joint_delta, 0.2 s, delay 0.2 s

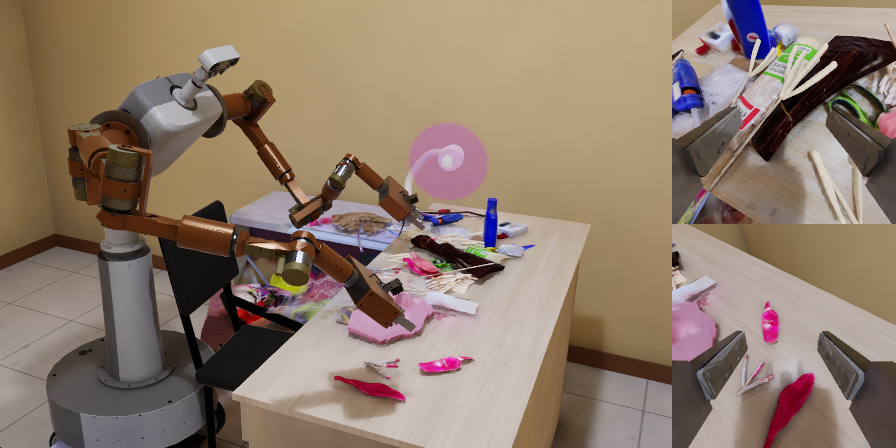R joints 46 29 -12 -61 122 35 -31, 774 -445 161, 58 45 -68, 57 -82 -6, 52. L joints 0 86 -59 -91 20 104 -48, 637 285 105, 70 26 -67, 26 -96 -10, 61. Camera 1074 -1681 824, -32 88 -34, 94 34 0

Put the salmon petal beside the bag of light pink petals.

R500500500500500500500501 L476468462471297446687501
